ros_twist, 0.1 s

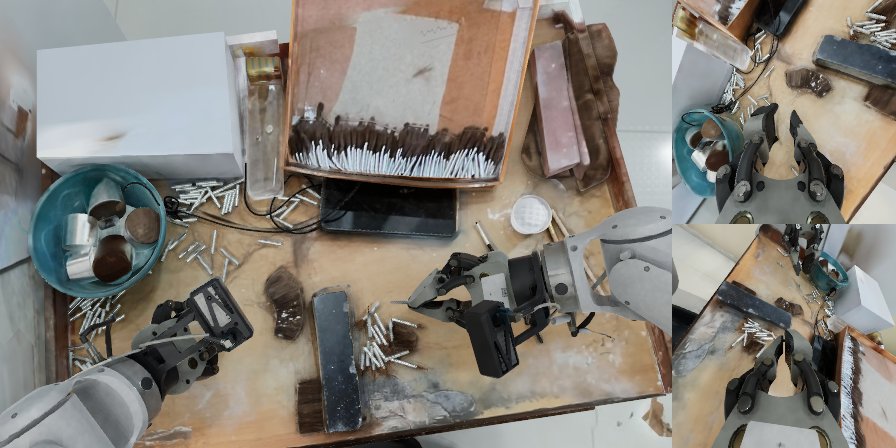R 305 -64 93, -3 93 -37, 89 19 41, 2. L 317 161 70, 52 -48 -70, -83 -47 -29, 15. Camera 221 35 837, 24 -2 -97, -10 -99 0

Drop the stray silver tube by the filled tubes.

right_twist: {linear: {x: -0.037, y: -0.096, z: -0.085}, angular: {x: -0.17, y: 0.11, z: -0.25}}
right_gripper: {position: 0.000}
left_twist: {linear: {x: 0.019, y: 0.071, z: -0.048}, angular: {x: 0.21, y: 0.31, z: 0.29}}
left_gripper: {position: 0.015}
